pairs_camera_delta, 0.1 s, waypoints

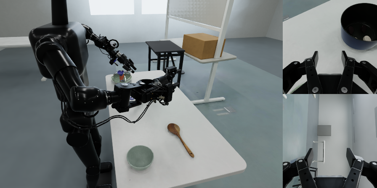R 195 -89 837, 76 -33 56, -1 -86 -50, 72. L -59 -196 1343, 71 67 24, -27 56 -78, 55. Camera 657, 0 -86 -51

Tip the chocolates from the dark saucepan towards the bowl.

R: position x=-8 y=-28 z=+8 rotation rx=-5.9 ry=-1.3 rz=-5.0 grip=-4 | L: position x=+39 y=+7 z=-23 rotation rx=-1.5 ry=+3.4 rz=+2.0 grip=-8
